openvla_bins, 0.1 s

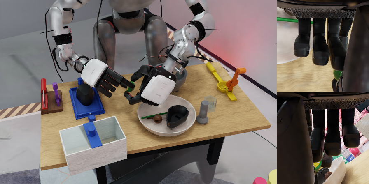R -31 -19 1014, 89 39 25, 24 8 -97, 37, tips 6 84 207, -10 172 199, -14 78 131, -32 79 122, -51 87 115. L -26 -16 1020, -82 -23 53, 38 -90 20, 36, tips -54 -86 193, -71 -173 185, -50 -79 119, -66 -78 108, -83 -83 96. Camera 874, 0 -79 -62

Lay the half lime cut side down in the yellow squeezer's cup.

128 128 128 128 128 128 79 128 128 128 128 128 128 128 128 128 128 128 128 128 128 128 128 128 128 128 128 128 99 128 128 128 128 128 128 128 128 128 128 128 128 128 128 128
